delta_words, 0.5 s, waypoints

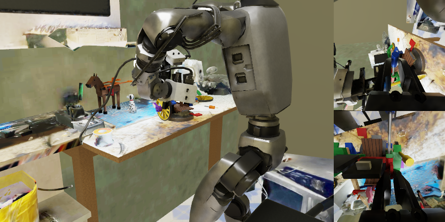R -4 176 903, 8 99 -8, -82 2 -57, 5. L 53 188 816, 57 26 78, -17 96 -20, 12. Camera 302, 0 29 96, 100 0 0

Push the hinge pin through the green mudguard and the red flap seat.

R right 0 tipaway 1 tipleft 1 close 5 L left 5 down 1 away 6 tipaway 0 close 12
